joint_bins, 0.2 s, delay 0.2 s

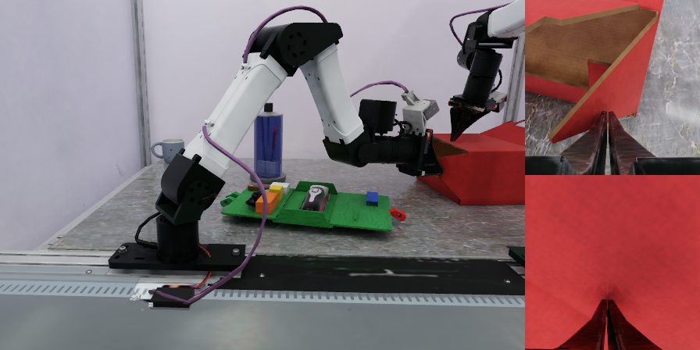R joints -2 118 108 -70 -5 49, 416 -274 139, 17 10 -98, -75 -64 -20, 0. L joints -54 129 67 55 15 0, 307 -198 85, 35 -93 -10, -94 -35 2, 0. Camera -551 157 300, 96 4 -26, 4 -100 0

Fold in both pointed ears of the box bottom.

128 127 127 128 128 128 0 131 133 134 129 135 127 0
